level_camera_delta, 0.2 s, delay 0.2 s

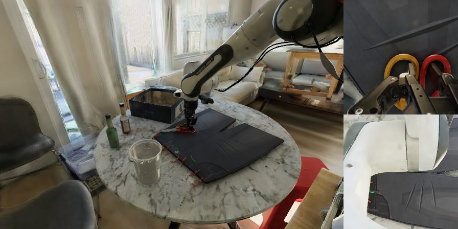R 84 481 795, -2 100 -1, 28 -1 -96, 28. Camera 515, -1 45 89, 100 3 0

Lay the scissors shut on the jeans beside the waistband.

R510495432501542497472
